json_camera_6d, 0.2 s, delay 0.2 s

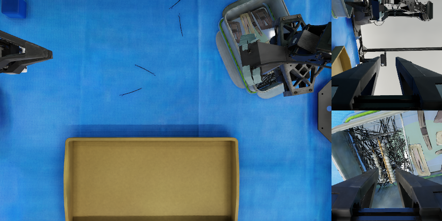R 245 -106 641, -3 -1 100, -17 -99 -1, 16. L -198 -94 468, 100 -2 2, 2 0 -100, 18. Camera 699, 2 0 -100
{"right": {"position": [0.245, -0.106, 0.641], "rotation": [-0.986, 0.167, -0.029, -0.167, -0.986, -0.011], "gripper": 0.016}, "left": {"position": [-0.198, -0.094, 0.468], "rotation": [-0.023, -1.000, -0.005, 0.017, 0.005, -1.000], "gripper": 0.018}}

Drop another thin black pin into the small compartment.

{"right": {"position": [0.241, -0.108, 0.614], "rotation": [-0.975, 0.215, -0.046, -0.214, -0.976, -0.028], "gripper": 0.018}, "left": {"position": [-0.198, -0.094, 0.468], "rotation": [-0.021, -1.000, -0.004, 0.019, 0.004, -1.000], "gripper": 0.018}}
